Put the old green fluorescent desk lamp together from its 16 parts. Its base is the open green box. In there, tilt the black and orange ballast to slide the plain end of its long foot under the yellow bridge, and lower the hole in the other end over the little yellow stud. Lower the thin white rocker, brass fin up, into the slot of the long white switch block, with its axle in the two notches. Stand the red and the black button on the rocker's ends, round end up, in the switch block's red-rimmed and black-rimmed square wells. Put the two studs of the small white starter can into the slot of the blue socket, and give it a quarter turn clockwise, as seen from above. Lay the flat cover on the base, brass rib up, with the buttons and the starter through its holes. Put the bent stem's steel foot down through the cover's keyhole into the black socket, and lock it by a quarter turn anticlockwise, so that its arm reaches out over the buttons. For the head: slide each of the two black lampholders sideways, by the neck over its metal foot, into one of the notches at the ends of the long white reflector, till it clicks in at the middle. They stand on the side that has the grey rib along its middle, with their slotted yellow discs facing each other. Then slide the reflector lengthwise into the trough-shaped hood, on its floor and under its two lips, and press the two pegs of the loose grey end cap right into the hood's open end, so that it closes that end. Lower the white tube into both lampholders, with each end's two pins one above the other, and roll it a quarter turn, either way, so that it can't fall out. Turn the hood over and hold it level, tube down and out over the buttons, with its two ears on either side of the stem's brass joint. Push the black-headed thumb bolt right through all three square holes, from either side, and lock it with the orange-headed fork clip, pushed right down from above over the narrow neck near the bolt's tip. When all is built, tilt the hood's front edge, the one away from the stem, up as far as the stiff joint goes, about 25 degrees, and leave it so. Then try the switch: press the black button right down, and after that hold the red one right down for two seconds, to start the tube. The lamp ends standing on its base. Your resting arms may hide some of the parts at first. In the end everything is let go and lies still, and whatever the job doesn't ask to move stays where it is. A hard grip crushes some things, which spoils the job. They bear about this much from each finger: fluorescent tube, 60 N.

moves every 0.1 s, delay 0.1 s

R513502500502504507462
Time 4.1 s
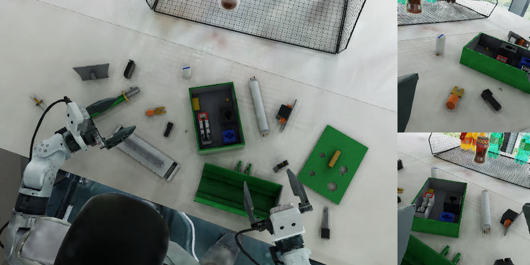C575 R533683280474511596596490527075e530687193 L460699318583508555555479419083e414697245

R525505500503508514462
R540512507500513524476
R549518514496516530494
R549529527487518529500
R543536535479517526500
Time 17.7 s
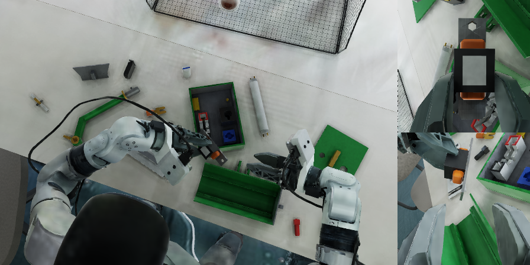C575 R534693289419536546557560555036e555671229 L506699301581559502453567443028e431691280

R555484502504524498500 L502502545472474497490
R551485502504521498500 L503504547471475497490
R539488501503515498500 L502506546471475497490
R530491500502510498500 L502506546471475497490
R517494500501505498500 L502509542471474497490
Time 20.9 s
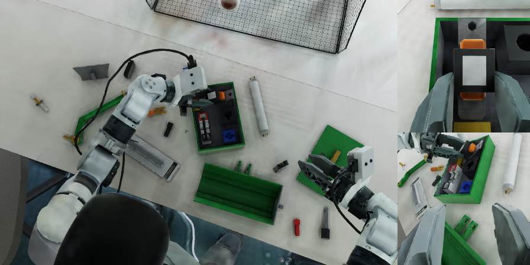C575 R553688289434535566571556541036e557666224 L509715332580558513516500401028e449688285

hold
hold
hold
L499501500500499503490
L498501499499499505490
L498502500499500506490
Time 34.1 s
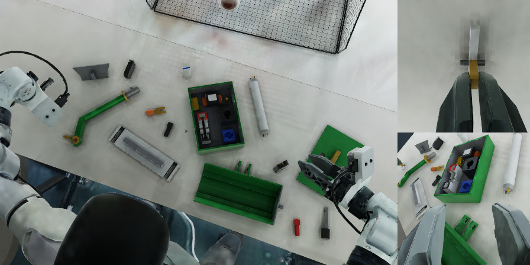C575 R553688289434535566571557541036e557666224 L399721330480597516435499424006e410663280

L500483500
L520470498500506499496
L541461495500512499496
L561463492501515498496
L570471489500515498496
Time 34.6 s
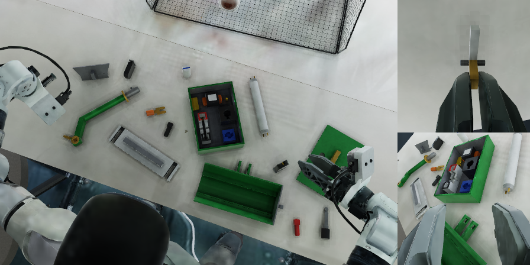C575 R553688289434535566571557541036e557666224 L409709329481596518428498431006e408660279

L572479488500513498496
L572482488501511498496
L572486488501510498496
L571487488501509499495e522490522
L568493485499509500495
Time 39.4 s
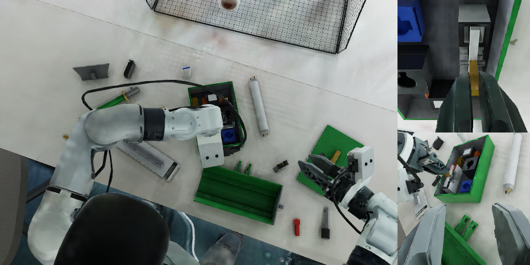C575 R553688289434535566571557541036e557666224 L503714314497597526401501483006e460656294

L499501501e503494499
L500501500
L500501499
L501500498
L500500497
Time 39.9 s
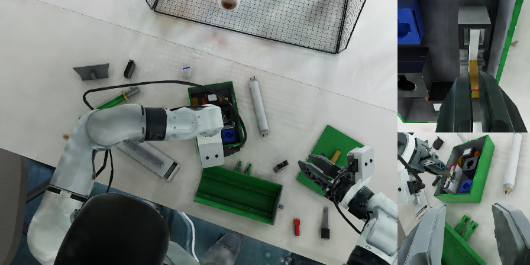C575 R553688289434535566571557541036e557666224 L503715314496597525401501483006e460655293

L499500497
L498500497
L497500497
L498502498
L498504499
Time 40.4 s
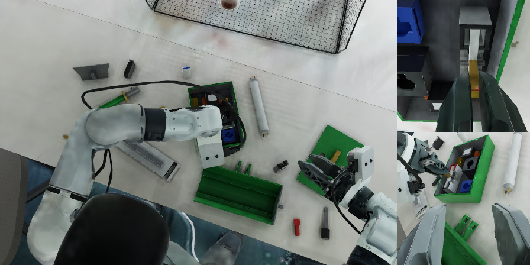C575 R553688289434535566571557541036e557666224 L503715314497597526402502482006e460655293

L499506500
L499508499
L499508500
L499508500
L500508501
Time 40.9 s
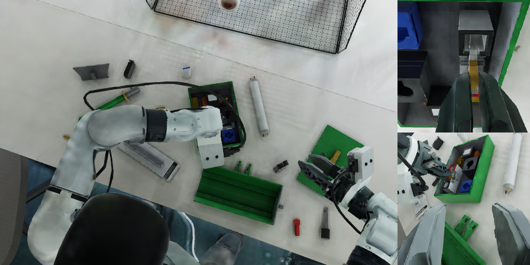C575 R553688289434535566571557541036e557666224 L503717314497597525402501482006e461656293

L500508501
L499506500
L499503500
hold
hold
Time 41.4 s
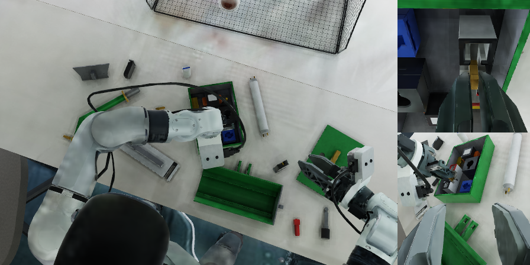C575 R553688289434535566571557541036e556667222 L503719314496597525402501482006e461658293

R493513497503499498493 L500500500500500500514
R487525493507498496493 L500500500500500500506
R483537483514503493500
R484540476519508489500
R495534465519516483500 L500496500
R507525461517521477500 L500492499
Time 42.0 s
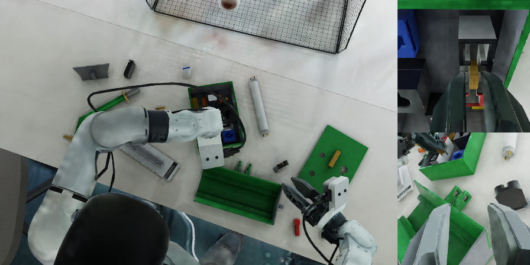C575 R547709277444533576580545539030e548675207 L503719314496597525402501482011e461657293

R516519452511524474500 L500486497
R519516448506524473500 L501480497
R518511450500520474500 L502478496
R515508454497517477500 L502478495
R510504466497511482500 L492467494493495486500
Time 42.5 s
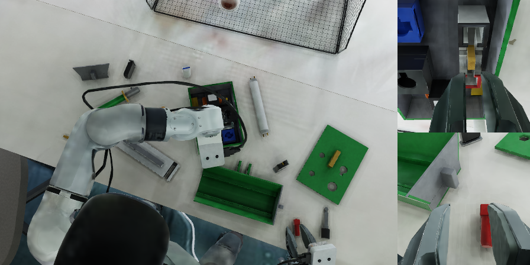C575 R554718254486541590599511510030e532676186 L503712313496597526402500483011e455653293

R507503474497508487500 L482456492486491474500
R503502486498504493500 L469454488483489465500
R500502492499502497500 L467459479482493463500
R499501495 L458467479482493463500
R499502495 L455469478483494463500
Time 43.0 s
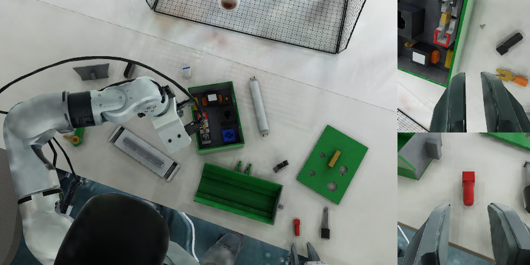C575 R556718249497543590600499504030e527674182 L481695312540591506420538454011e424649287

R499502495 L453474479484494462500
R499502495 L452476481484494461500
R498502496 L455480484485494460500
R499501498 L456481491486491460500
L465485494487491464500
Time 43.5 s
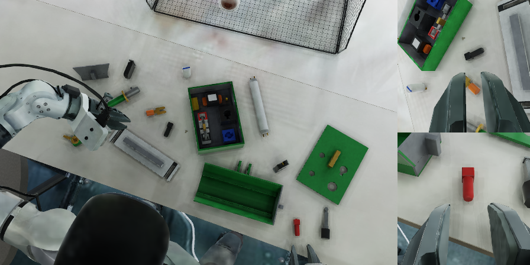C575 R556719247498544590600499503030e526674182 L459690305582557495456557431011e404650272

L471487498489490468500
L481490501492492476500
L487493502494493483500
L493495503497495491500
L495497502499497496500
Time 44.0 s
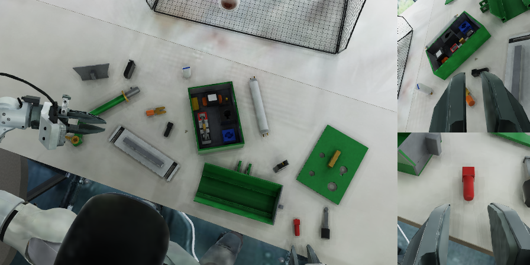C575 R556719247498544590600499503030e526674182 L453687304595532498479559422011e403653271

L497499501
L497500501
L498501501
L497501501
L498501501
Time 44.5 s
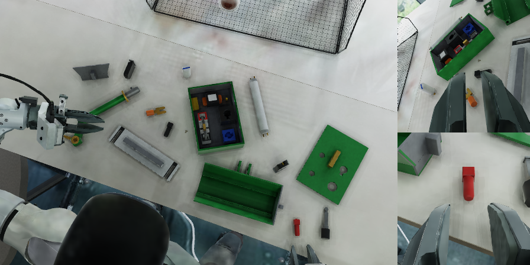C575 R556719247498544590600499503030e526674182 L452686304595531499480559422011e403654271

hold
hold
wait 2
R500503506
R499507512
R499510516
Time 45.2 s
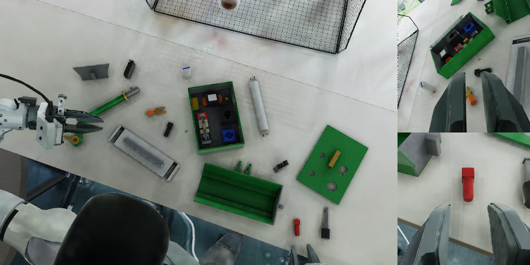C575 R556719250498543590600499503030e527675183 L452686305595531499481559422011e403654271

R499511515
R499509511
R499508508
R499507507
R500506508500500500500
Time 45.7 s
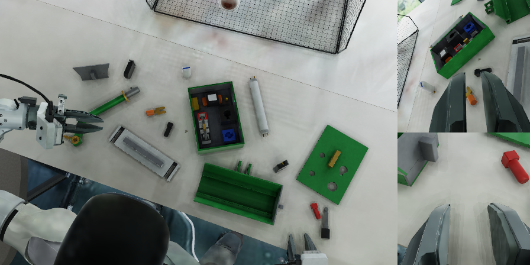C575 R556722254498544590600499503030e528678185 L452686305595531499481559422011e403654271

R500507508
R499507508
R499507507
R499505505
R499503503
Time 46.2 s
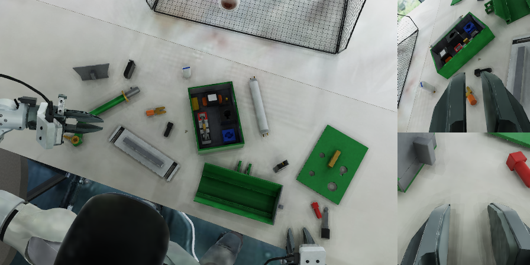C575 R556724257498543590600499503030e529680187 L452686305595531499481559422011e403654271

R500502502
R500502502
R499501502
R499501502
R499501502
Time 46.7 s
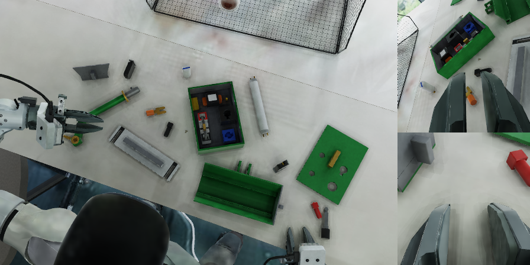C575 R556725257498544590600499503030e529680187 L452686305595531499481559422011e403654271

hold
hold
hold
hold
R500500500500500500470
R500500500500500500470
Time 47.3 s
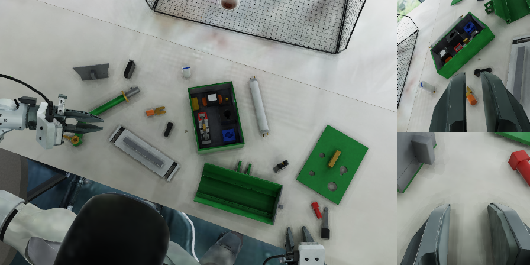C575 R556725257498544590600499503015e529680187 L452686305595531499481559422011e403654271

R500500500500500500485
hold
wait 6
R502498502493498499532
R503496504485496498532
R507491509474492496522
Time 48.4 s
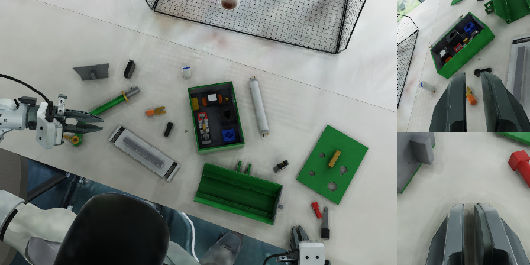C575 R557724258495555583600497508029e536674190 L452686305595531499481559422011e403654271

R511484513469492495505
R514480517466492494500
R516479517465493495500
R518480516464494495500
R519484512463495495500
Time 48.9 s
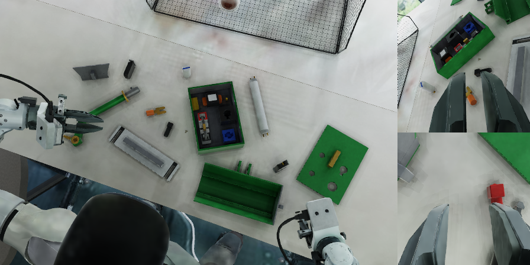C575 R563715268494587550596491527032e551661204 L452686305595531499481559422011e403654271

R516496501465498497500
R515509489465500497500
R513519479469501497500
R514513483477501495500
R512506488488502496500
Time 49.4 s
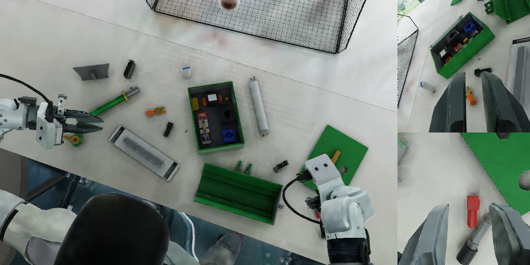C575 R565715269495600508593502537032e558656226 L452686305595531499481559422011e403654271

R508500496496501497500
R506497500
R505495503
R506495503
R505495503
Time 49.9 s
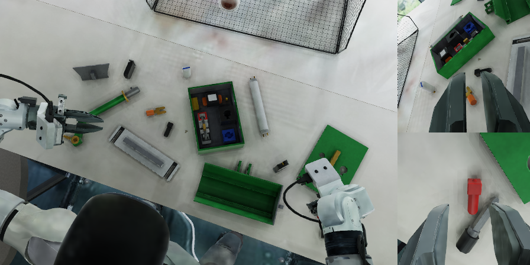C575 R566715268496600505593502537032e558657228 L452686305595531499481559422011e403654271

R505495504
R503496503
R502497502
hold
hold
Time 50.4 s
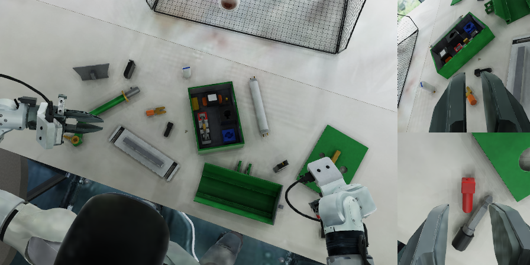C575 R567715269497600506593500536032e558657228 L452686305595531499481559422011e403654271

hold
R499508501
R499515501499501500500
R499518501
R499515500
R500514498
R499513498
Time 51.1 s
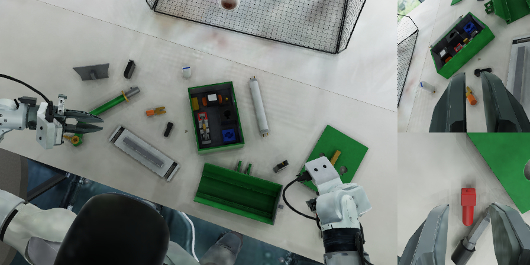C575 R567719270497600507594500535032e558660229 L452686305595531499481559422011e403654271

R499512498
R499511498
R499511499
R499512499
R499509498
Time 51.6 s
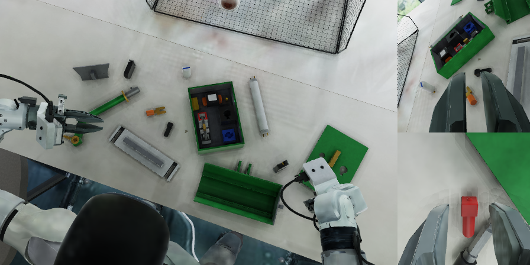C575 R567723270497600507594500535032e557662229 L452686305595531499481559422011e403654271

R500506497
R499504497
R499504497
R499504497
R499503497
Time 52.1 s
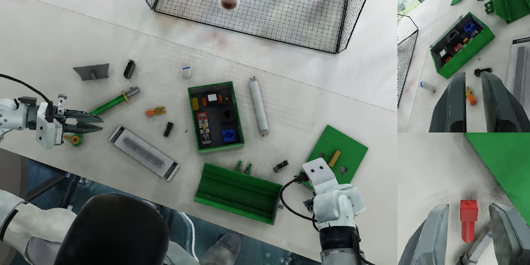C575 R567724270497600506594500535032e557662230 L452686305595531499481559422011e403654271

R499503498
R499502499
hold
hold
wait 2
R500500500500500500468
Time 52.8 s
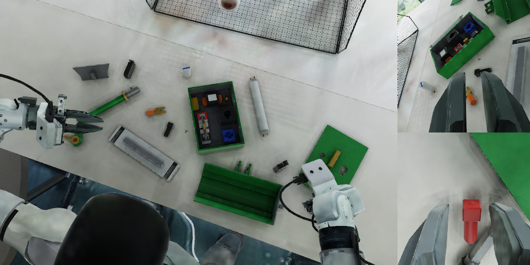C575 R566725269497600506594501535032e557663230 L452686305595531499481559422011e403654271

R500500500500500500468
R500500500500500500483
R500500500499500500489
R500500500500500500489
R500500500500500500489
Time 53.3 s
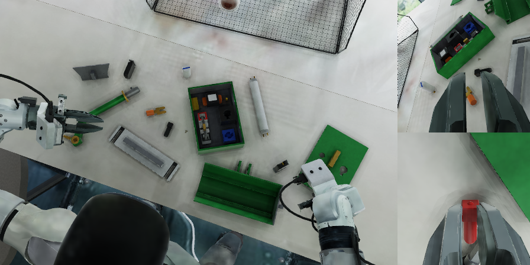C575 R567725270498600505593500535012e557663230 L452686305595531499481559422011e403654271

hold
hold
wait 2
R500498500 L507500500496501508514
R500497500 L514500501492502516514
R500495500 L534501501487504526508
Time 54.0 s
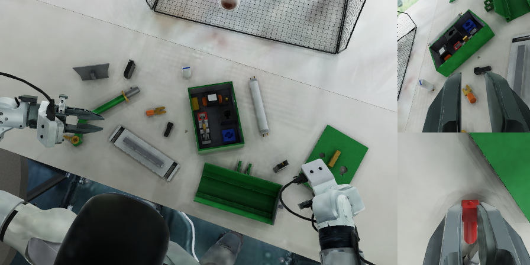C575 R567725269498600505594500535012e557662230 L454686305593538498475555420024e405652273

R500494500 L548503502483505533500
R500488501 L559505501482505538500
R499482502 L561507501481504540500
R509471488504494493490 L549509501484502537500
R518464473507487486490 L537510503487500532500
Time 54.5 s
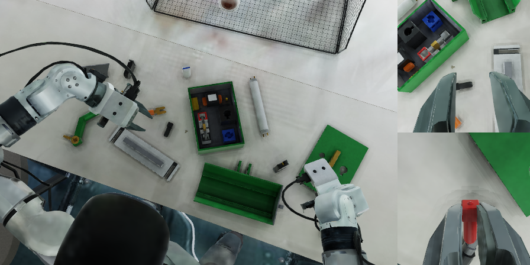C575 R568719267500600505593499536012e556655227 L481688304560575472446512417025e415649284

R511465479512478479490 L519508506491497523500
R494470500518471478490 L511506505494498517500
R480477516522468479490 L503501505498498509500
R476484517523470480490 L502498504501499504500
R475495506520472482490 L500496504
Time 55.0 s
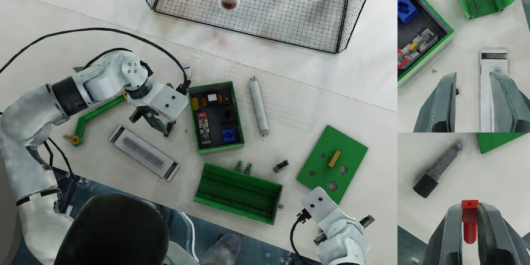C575 R571705262532587537560451563012e548630217 L486692305541583463447489416025e430648293

R482495496515472478490 L502495503503500500500
R482497493513472477490 L502495503503501499500
R481500491511472476490 L502495503503501499500
R480501493511471477490 L502496502
R477497500513468477490 L502496501
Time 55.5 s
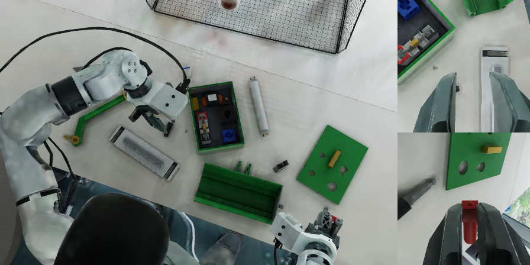C575 R564702263535564568513425565012e547630213 L486692305541584464447490416025e430648293

R475495505514467478490 L502497501
R475494507514467478490
R474493508513466478490
R475494507513466477490 Le501494499
R473495507512465477490 Le501493499
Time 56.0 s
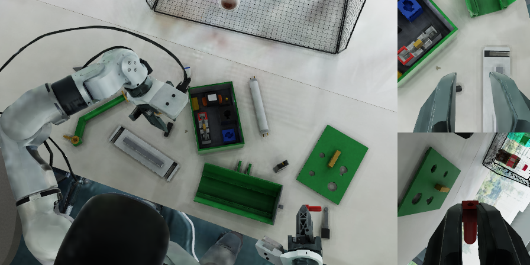C575 R553700267509539592459418539012e552637214 L486690306541584465446492416025e430648293

R471497508511465478490 L499502499
R470498508509465477490 L498503499
R469499510508464477490
R467500510506464477490
R465501511504464478490
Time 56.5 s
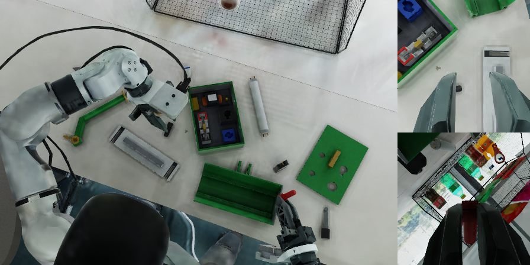C575 R539698273465527590423438489012e554643215 L486691305541584465446491416025e431646293

R463502513502465477490
R462504514501465476490
R460505515500466475490
R460507516499466475490
R457507520497468473490
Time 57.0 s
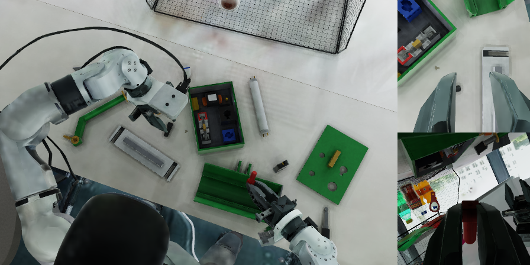C575 R523698281437540566422464448012e555647220 L486691305541584465446491416025e431646293

R454508524496469472490
R450510528495472471490
R450512532494476471490
R458513531494485477490e484523575 Le502494499
R468513530495492482490e476512564 Le502494499
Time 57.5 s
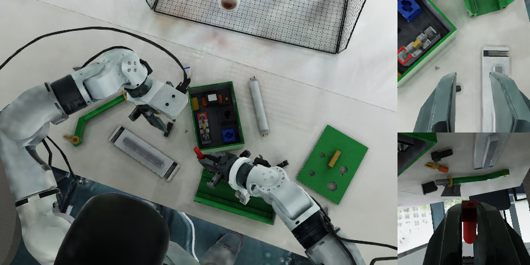C575 R497699294433566534445488417012e555657240 L486690305541584465446492416025e431646293

R480511524497498490490
R486505521499500494490 L499502501
R494503511500501497490
R497499507
R499497503
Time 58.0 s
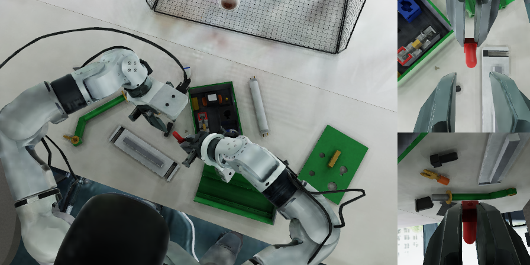C575 R491703301440574531445490417012e548660255 L486691305541584465446491416025e431645293

R498496502
R498496502
R497496502
R498497501
R498498501
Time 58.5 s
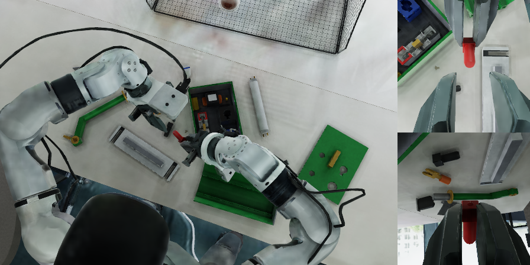C575 R491703302440574531445491417012e548660255 L486691305541584465446491416025e431645293

R498499500
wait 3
L503507498501500501505
L506512496502500502505
L506515494502500503500
L503512495
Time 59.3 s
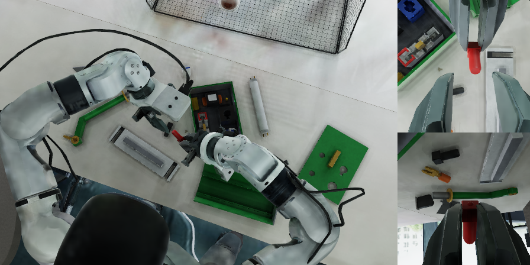C575 R491702302440574531446491417012e548660255 L488693305540585467447493416029e432645293

L501510496
L502510496
L502510495
L502510495
L502510495
